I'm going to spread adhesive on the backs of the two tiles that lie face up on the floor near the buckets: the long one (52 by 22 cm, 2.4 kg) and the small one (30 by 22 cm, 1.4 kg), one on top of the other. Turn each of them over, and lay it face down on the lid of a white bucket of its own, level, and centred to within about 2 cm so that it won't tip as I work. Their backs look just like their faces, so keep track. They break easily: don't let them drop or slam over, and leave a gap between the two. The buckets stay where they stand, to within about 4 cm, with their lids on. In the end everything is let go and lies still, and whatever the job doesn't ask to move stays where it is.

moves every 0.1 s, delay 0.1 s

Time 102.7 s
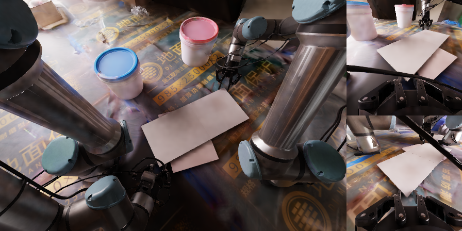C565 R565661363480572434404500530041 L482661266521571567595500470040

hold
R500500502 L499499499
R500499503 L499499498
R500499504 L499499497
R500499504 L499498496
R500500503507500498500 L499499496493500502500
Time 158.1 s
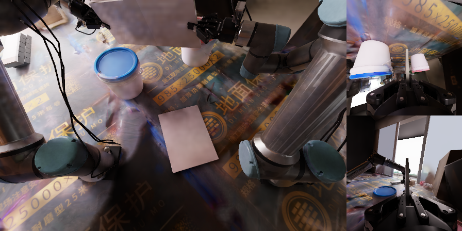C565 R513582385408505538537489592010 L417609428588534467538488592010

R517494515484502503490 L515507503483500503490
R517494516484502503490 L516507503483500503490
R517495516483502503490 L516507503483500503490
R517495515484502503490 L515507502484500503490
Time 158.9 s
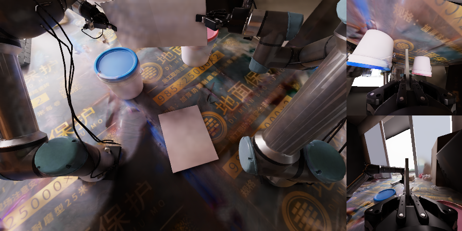C565 R521580393409511539541519589010 L425613428586528458539518591010

R518497516484502503490 L516507501484500503490
R518497516484502503490 L516507501484500503490
R518498516484502503490 L517507501483500503490
R518498516484503503490 L517507501483500503490
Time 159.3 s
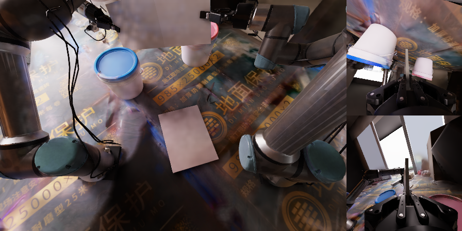C565 R526579397409514539542532585010 L429614428585525454538531587010

R519498515484502503490 L517507500483500503490
R519499515484502503490 L517507500484500503490
R519499515485502503490 L517507499484500503490
R519499515485502503490 L517506499485500503490
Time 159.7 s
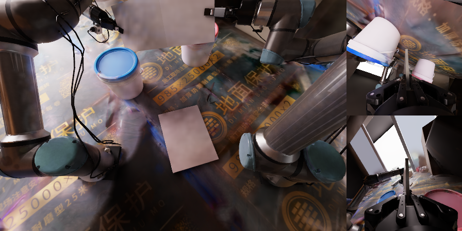C565 R530580400410517539542543580010 L432616428585521451537542583010

R517499513488502502490 L515505499487500502490
R517500513488502502490 L515504499488499502490
R518500513488501502490 L516504499488499502490
R519501513488501503490 L516504499487499502490
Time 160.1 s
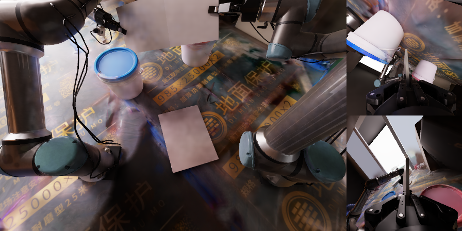C565 R534580403410519539543553573010 L436617428584517449536552577010

R520501514487501503490 L517504499487499503490
R518501512489501503490 L516504499488499502490
R518501512489501503490 L516503499488499503490
R519501512489501503490 L516503499489499502490
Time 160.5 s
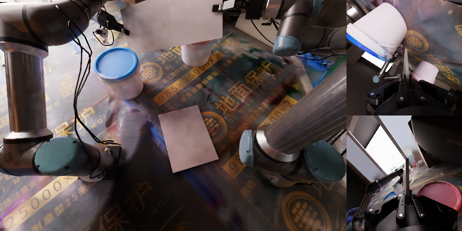C565 R538581407410521537542561567011 L440618427584514448534561572011

R519501512489501503490 L517502499489499503490
R520502513489501503490 L518502499489499503490
R519501511490501502490 L516501499490499502490
R519502511491501502490 L516501499490499502490
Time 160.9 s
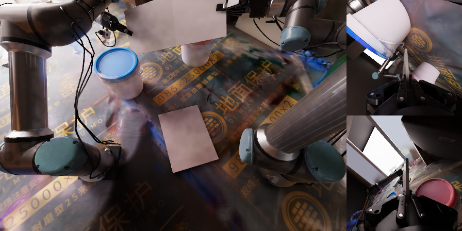C565 R543582409410523536541568560011 L443619426584511447532568566011

R519502511491501503490 L516501499490499502490
R520503511491501503490 L517500499490499503490
R521504512491501503490 L517500499490499503490
R520504511491501503490 L517500499490499503490
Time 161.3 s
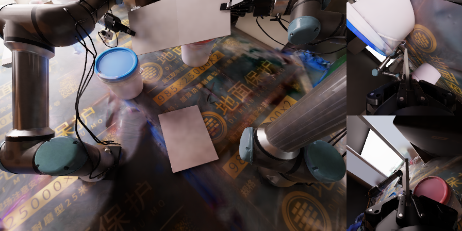C565 R548583412409524535540574554011 L447619426584509447530574560011

R520505511491500504490 L517500499490499503490
R520506511491500504490 L517499499490499504490
R521507511491500504490 L517499499490499504490
R521507511491501504490 L517498499490499504490
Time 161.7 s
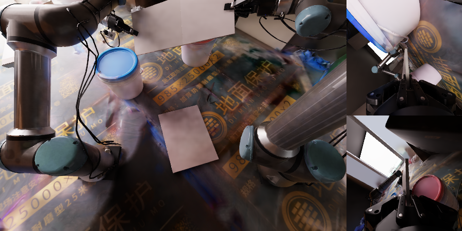C565 R552584414409524533538579548011 L451619425584507447528579554011

R521507512491501504490 L517497499491499504490
R518506510492501504490 L514497500492499503490
R518507510493501504490 L514496500492499504490
R518508510493501504490 L513495501492499504490
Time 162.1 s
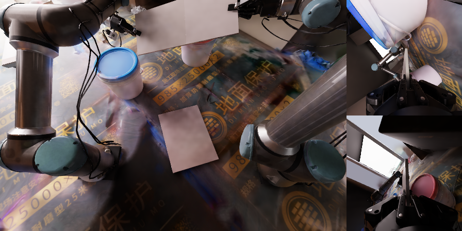C565 R558586417408523532536584542011 L455619425585505447524585547011

R519509511492501505490 L514494501492499504490
R519509511492501505490 L514494502492499505490
R520509512492501505490 L515493502492499505490
R520509512492501505490 L515493502492499505490
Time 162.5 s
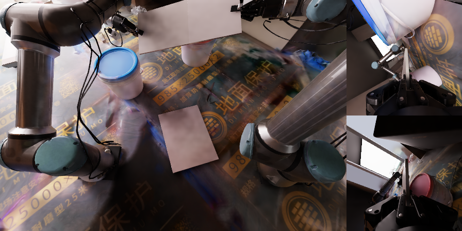C565 R562589419407522531533588536012 L458618425585505447521589542011

R517507510493500504490 L513494502493499504490
R516508510493500504490 L512494502493499504490
R516510510493501505490 L512494503493499504490
R517511510493501505490 L513493503493499505490
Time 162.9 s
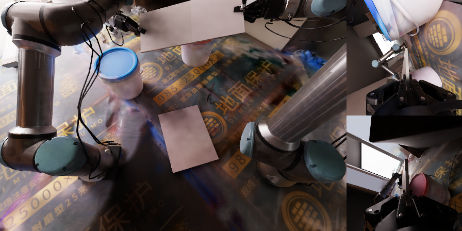C565 R566591421407521530530590531012 L461617425585505447517591537011

R518512511492501505490 L513492504492499505490
R518512511492501506490 L514491504492499505490
R519513511492501506490 L514491505492499506490
R517512510492501505490 L513492504493499505490
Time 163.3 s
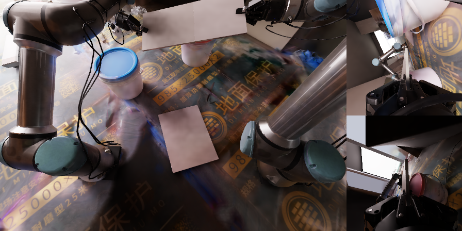C565 R570594423406518529525594524012 L464616426585505447513595530012

R517513510492501505490 L513492505493499505490
R516513511492501505490 L513492505493499505490
R516514511492501506490 L513492506493499505490
R516515511492501506490 L513492506492498506490
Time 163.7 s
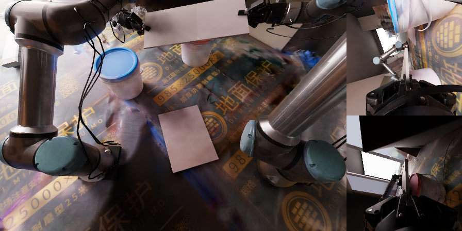C565 R573597425406516528522596518012 L467614427585506448509597524012

R516516511492501506490 L513492506492498506490
R516516511492501506490 L514492506492498506490
R515515510492501506490 L513492505493499505490
R514515509493500505490 L512494505494499505490
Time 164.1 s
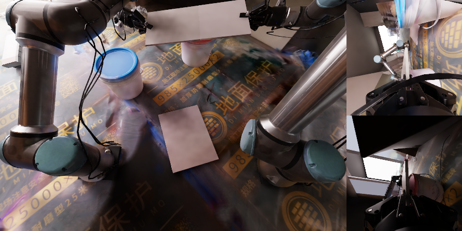C565 R577601427405513528517598512012 L470613428585506448503598518012

R512515508494500505490 L511496505494499504490
R511515507494500504490 L509498505495499504490
R509514507495500504490 L508498505496499504490
R508514506495500503490 L508499504496499503490
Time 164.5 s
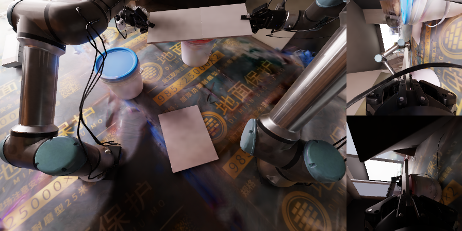C565 R580605429404511527513599506012 L472612429585507449499599512012

R508512505496500503490 L507499504497499503490
R507511505496500503490 L506499503497499503490
R507510504497500502490 L506499503497499502490
R506509504497500502490 L505499503497499502490
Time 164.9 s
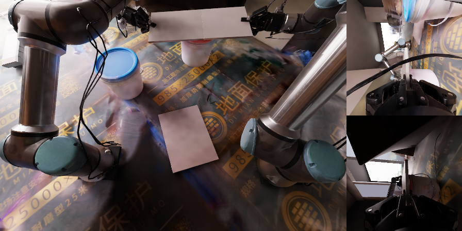C565 R582608430404509527510599503012 L474612430586508449496600509012

R505508504497501502490 L505499503498500502490
R505508504 L504499503498500502490
R504507503 L504499503
R504506503498500502490 L504500502498500501490
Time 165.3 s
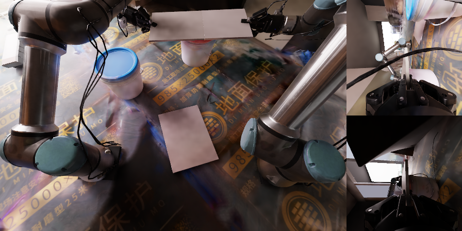C565 R583610431404508527509600501012 L475612430586508449495600507012

R504505503 L504501502
R504505503 L503501502
R503504503 L503501502499499501490
R503504502499500501490 L502501501
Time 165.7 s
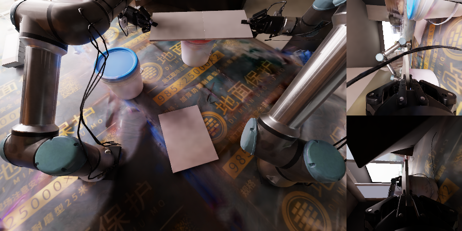C565 R584611431404508527508600499012 L476612430586508449494600506012

R502504502 L502502501
R502504501
R502504501 L501500501
R502504501 L501501501
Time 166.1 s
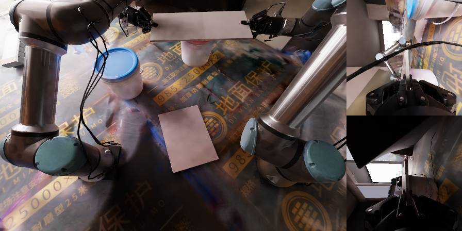C565 R584612432404507526507600499012 L476613430586509449493600505012

R502505501 L501501501499500500490
R502505501 L501501501
R502505501499501500490 L501502501
R502505502 L501503501
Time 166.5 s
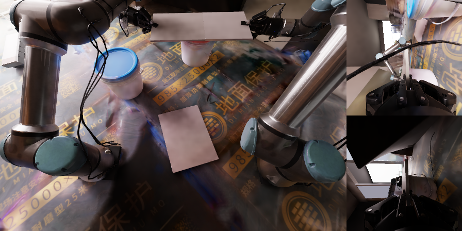C565 R584613432404507526507600499012 L476613430586508449493600504012

R501504501 L501502501
R501503501 L501502501
R501502501
hold
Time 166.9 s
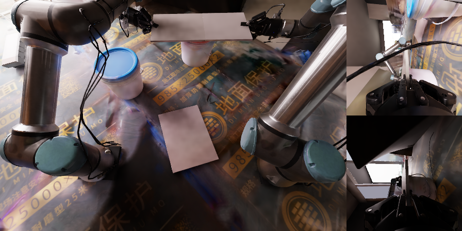C565 R584614432404507527507600498012 L476614430586508449493600504012

hold
hold
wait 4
R501500500500499500540 L499500500500500501540
R502500499500499500540 L498499501500500501540
